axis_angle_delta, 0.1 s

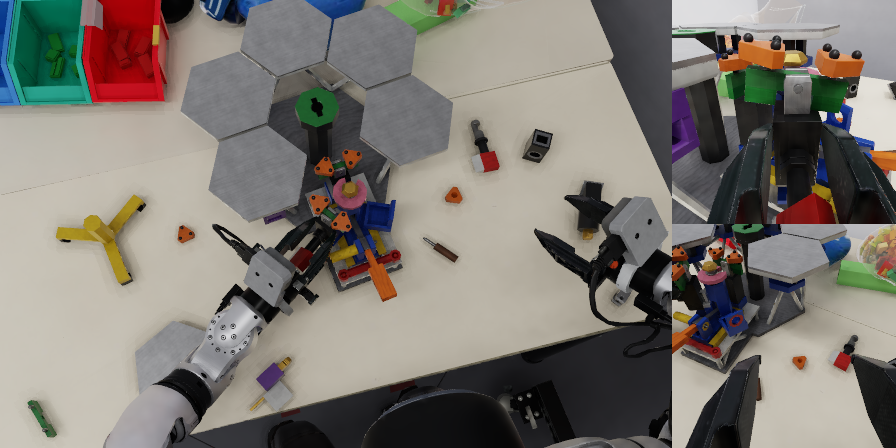R 264 -227 206, 78 51 -37, 55 -84 0, 52. L 336 33 115, 62 -78 4, -78 -62 -1, 26. Camera 83 70 929, 30 -7 -95, -22 -98 0

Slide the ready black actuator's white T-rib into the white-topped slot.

right position: 0.0 0.0 0.0; gripper: 5.1
left position: 0.0 0.0 -0.3; rotation: 0.62 0.77 0.15 0.2; gripper: 0.0
